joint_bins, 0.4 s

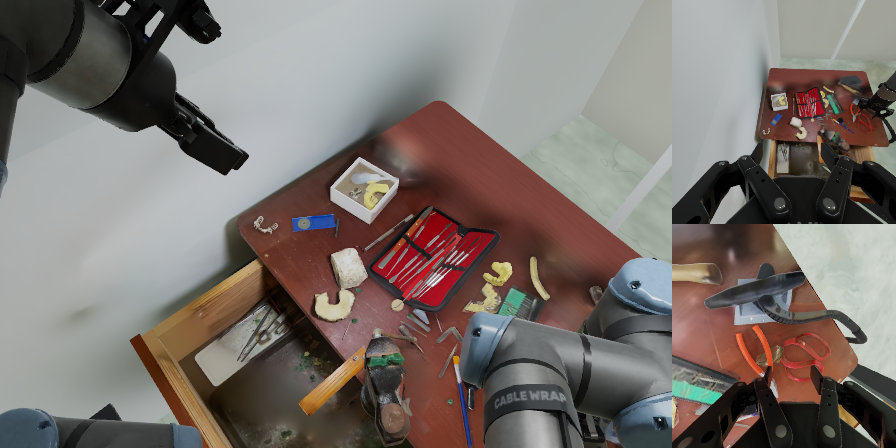R joints -56 -122 -89 -74 90 77, 569 -87 60, -20 -14 -97, -66 -71 24, 62. L joints -44 -53 -110 -85 71 41, 372 368 437, 48 2 -88, 2 -100 -1, 88. Camera 222 0 851, 35 41 -84, 76 -66 0

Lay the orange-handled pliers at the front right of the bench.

129 119 142 118 125 111 183 128 128 128 128 128 128 255
